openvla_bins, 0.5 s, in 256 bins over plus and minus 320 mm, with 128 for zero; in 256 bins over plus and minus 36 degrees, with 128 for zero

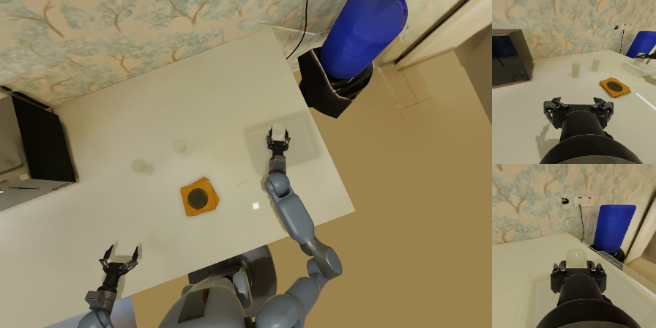R 153 -165 1205, 9 -85 53, 99 10 -2, 62. L -507 341 1084, 5 -72 69, 100 4 -3, 103. Camera 1273, 0 -13 -99

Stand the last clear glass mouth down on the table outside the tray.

126 128 123 128 128 128 51 128 128 128 128 128 128 255
